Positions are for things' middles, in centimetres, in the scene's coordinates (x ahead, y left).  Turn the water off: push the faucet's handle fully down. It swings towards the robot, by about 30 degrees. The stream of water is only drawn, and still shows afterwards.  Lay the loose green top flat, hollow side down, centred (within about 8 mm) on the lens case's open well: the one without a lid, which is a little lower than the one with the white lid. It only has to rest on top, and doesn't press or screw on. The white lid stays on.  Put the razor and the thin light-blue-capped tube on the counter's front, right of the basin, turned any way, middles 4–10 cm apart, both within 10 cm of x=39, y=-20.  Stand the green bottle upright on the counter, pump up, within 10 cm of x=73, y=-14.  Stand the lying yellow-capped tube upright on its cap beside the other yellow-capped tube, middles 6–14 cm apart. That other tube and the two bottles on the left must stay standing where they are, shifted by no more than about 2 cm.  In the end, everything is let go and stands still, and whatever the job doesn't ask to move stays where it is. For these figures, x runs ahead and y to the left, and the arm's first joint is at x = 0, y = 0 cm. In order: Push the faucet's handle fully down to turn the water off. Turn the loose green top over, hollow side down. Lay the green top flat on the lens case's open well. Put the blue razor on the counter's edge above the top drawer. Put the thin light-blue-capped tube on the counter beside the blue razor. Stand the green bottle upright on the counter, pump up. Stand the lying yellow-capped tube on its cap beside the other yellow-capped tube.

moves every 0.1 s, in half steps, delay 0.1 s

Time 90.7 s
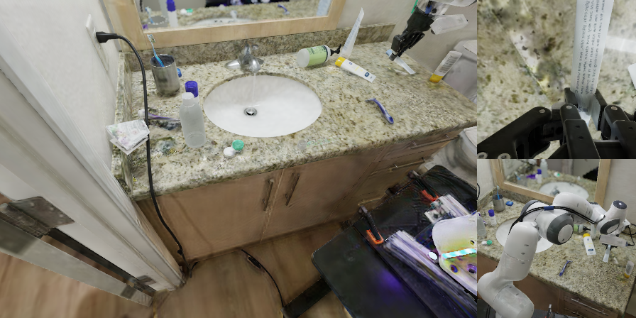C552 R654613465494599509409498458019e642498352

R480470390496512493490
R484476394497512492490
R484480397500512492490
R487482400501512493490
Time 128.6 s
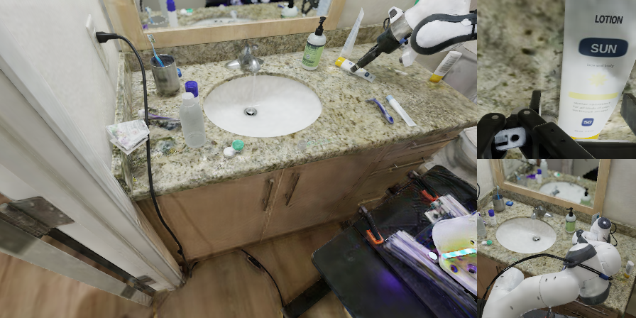C552 R621625467463588531437501422074e694527351

R485508505503502506500
R485508505503502506500
R483508503503502506500
R483508503503502506500
R482508502503502506500
R482508502503502506500
R482508502503502506500
R482508502503502506500
R482508502503502506500
R483508503503502506500
R487506502
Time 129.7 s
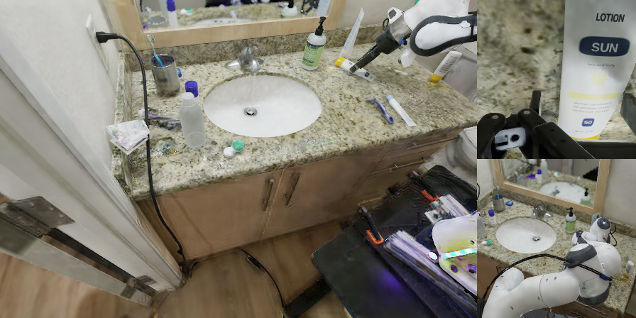C552 R620625468463587532437501423074e694528352

R493502502
R497498503
R500494503
R500494503
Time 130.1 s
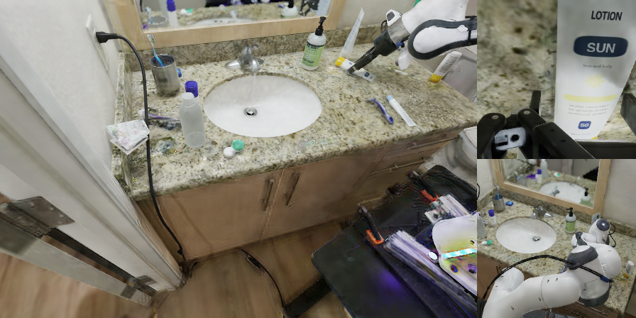C552 R618626468462587532437500423074e695530352

R501494501
R500496500
R500496500
R500496500
R501496496
R501494493
R501494493
R501494493
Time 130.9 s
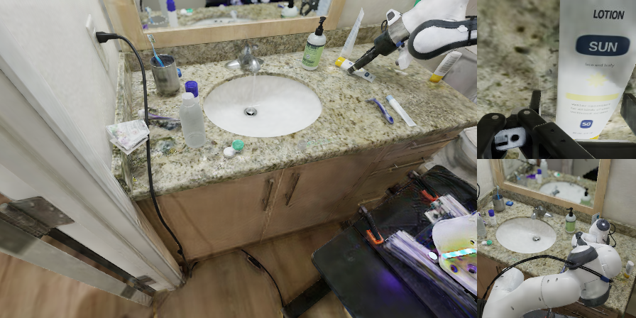C552 R619626468462587532436501423074e695530352

R503496491
R503496491
R503496491
R501496490
R500496492
R500496492
R500496492
R500496492
R501496493
R501496493
R501496493
R500496492
R500496492
R500496494
R500496494
R500496494
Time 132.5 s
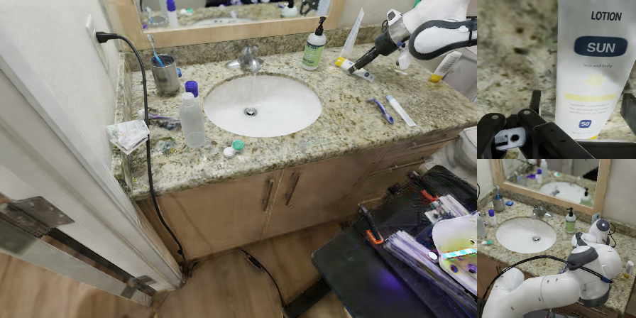C552 R619626468462586533436501423074e695530352

R500498494
R500498494
R501498496
R501498496
R501498496
R501498496
R501498496
R501498496500500500460
R501498496500500500460
R501498496500500500460
R500498497500500500460
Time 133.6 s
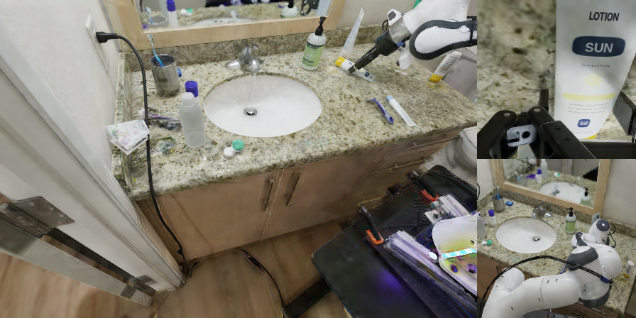C552 R619626467461586533436500423057e695529351

R501498499500500500460
R501500499500500500460
R500500500500500500460
R505476494498498496460
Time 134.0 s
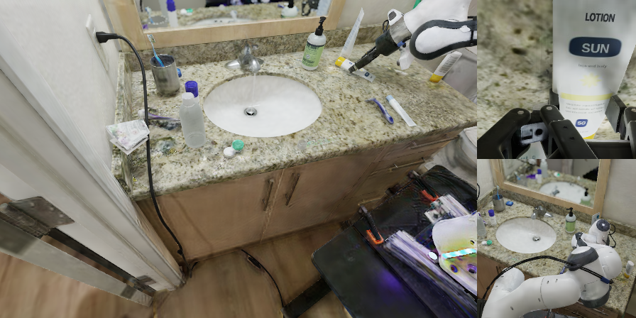C552 R619626467461586533436500423046e696529351

R510454490500496492490
R526426481499490480490
R543410469498484468490
R560422460499476455490
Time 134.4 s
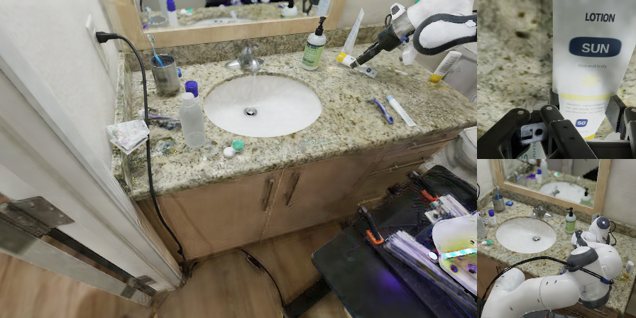C552 R619619467462586533437502422046e696527349

R568440454498472446490
R571462454497470442490
R572476455497470442490
R572480458497468442490
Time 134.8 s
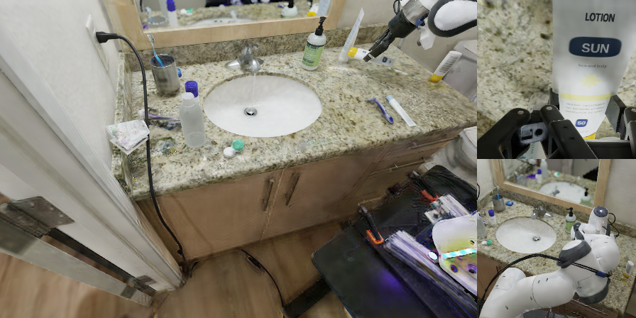C552 R627611462477593530448515416046e694516344

R572478461497468442490
R574476462498468441490
R574474462500470442490
R574472462500470442490
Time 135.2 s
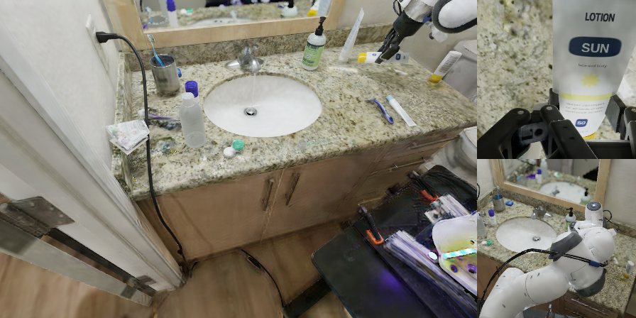C552 R635609458497596528466526410046e689507341

R574470462500470442490
R574468462498470441490
R574466462498470441490
R572464464498470441490e447440463
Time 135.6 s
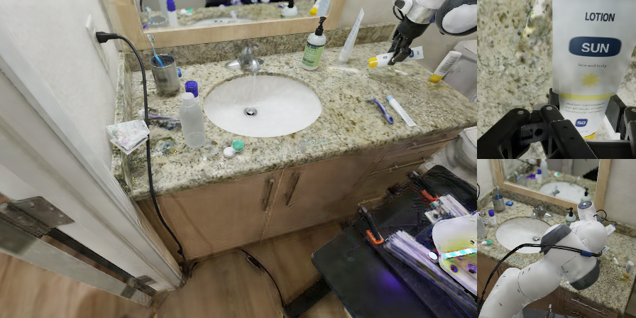C552 R644607453516594531486533407046e684500337

R574462465498470441490e445444462
R573460467497470442490
R573460467498472443490
R571460468498472443490
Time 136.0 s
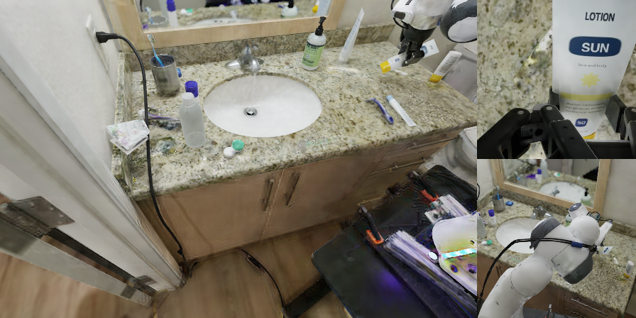C552 R652605449534587535508534406046e678493333

R571458468498472441490
R571458468498472441490
R570456470500472439490
R568454471501474441490
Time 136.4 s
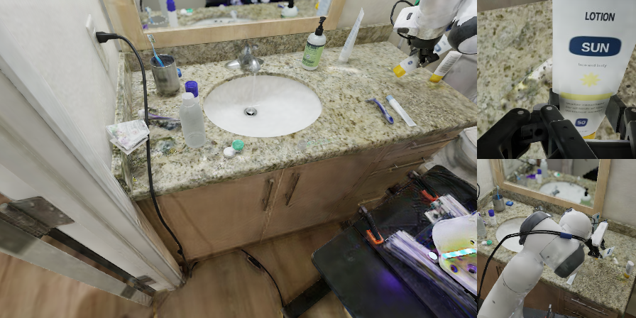C552 R661603444549577541530530409046e672488329

R570452472501474441490
R569452474501474441490
R569450474501474441490
R567452475502476442490
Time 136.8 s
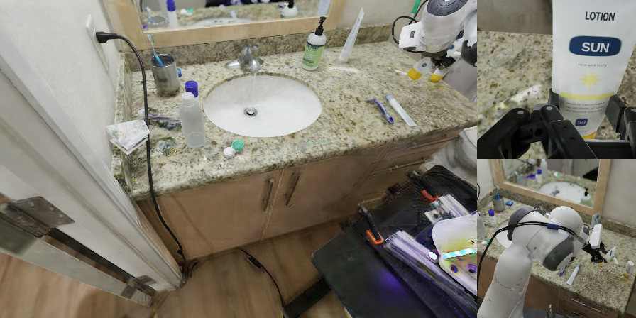C552 R669600440560563550549520415046e664483324

R566452477504476443490
R557468483506482450490
R549484489507486457490
R532486498508492471490
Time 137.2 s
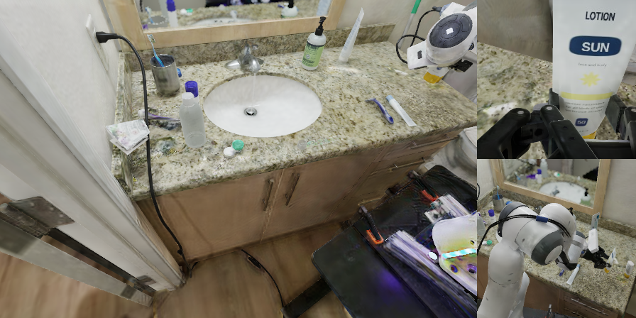C552 R677599435566548558564505423046e658480321

R517496508508498483490
R508502515507500490490e543520524
R502500521507502493490
R501508520506502497490
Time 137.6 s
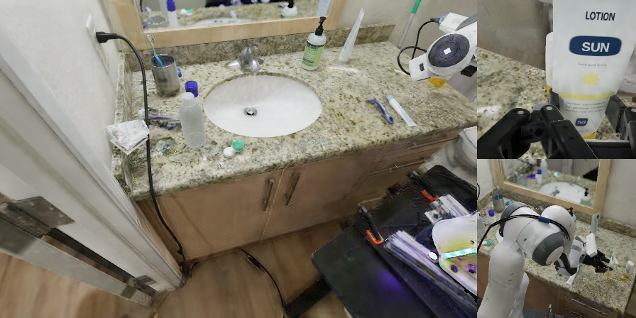C552 R680600433567542561567500426046e660481322

R503510520506504497490
R503510520506504497490
R503508520506504497490
R503508520506504497490
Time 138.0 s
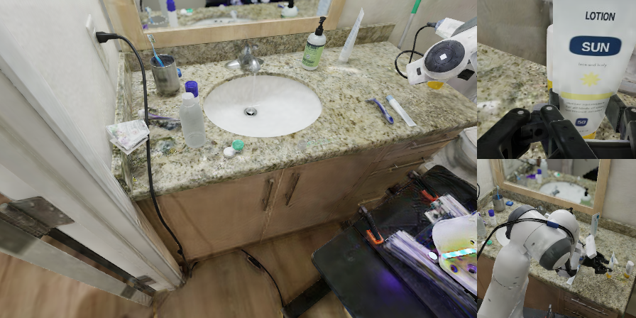C552 R680603433567542561567500426046e664483324

R503508520506504497490
R505502521506504497490
R505496521506504497490
R506490522507504496490
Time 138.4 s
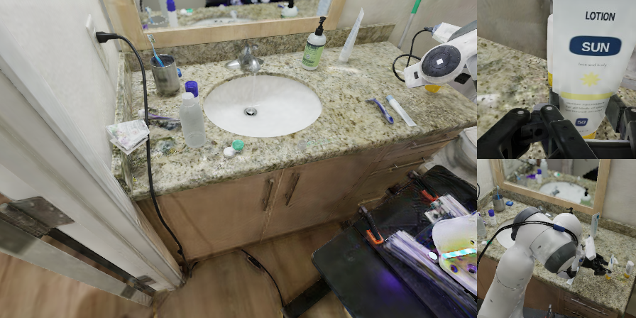C552 R679606432567543561567500426046e667485326

R506486522507504496490
R506484522507504496490
R506484522507504496490
R508482521507504496490
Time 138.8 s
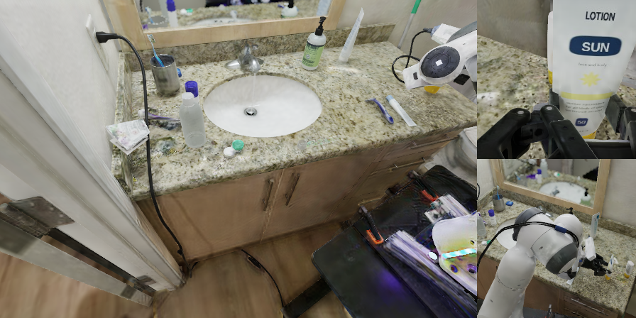C552 R679606433567543561568500426046e668485327

R508484521507504496490
R508484521507504496490
R508484521507504496490
R508484521507504496490
R508484521507504496490
R505486518506504497490
R503492514
R502496507
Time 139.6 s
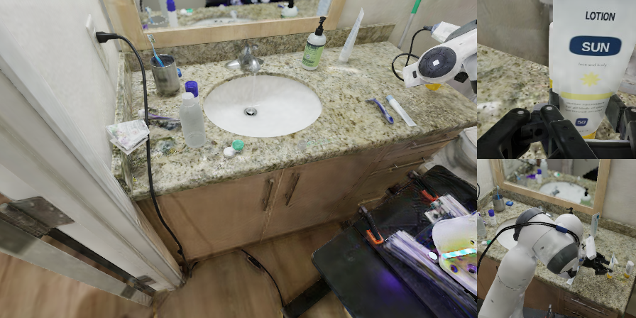C552 R680605434568540561567501425046e668486328

R502500504
hold
hold
R501502501
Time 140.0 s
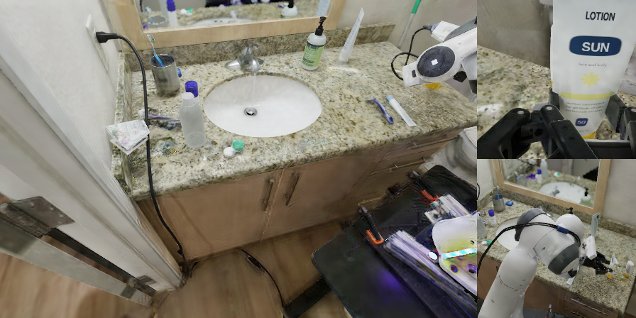C552 R680605435568539561566501425046e669486328

R501504501
R501508501
R501510501
R501512501
